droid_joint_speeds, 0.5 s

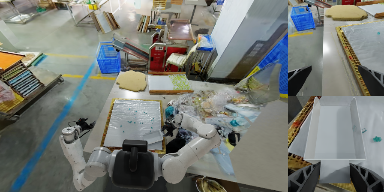R joints -153 37 114 -93 48 -20 52, 329 -217 116, -24 52 -82, 94 34 -5, 42. L joints 108 -62 -143 -112 1 47 -69, 356 462 220, 79 -19 -58, -23 -97 0, 80. Camera -109 -45 1216, 63 3 -78, 7 -100 2

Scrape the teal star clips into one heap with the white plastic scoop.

[-0.31, 0.39, 0.24, 0.56, 0.31, -0.08, 0.18, 1.00, 0.00, 0.00, 0.00, 0.00, 0.00, 0.00, 0.00, 0.00]
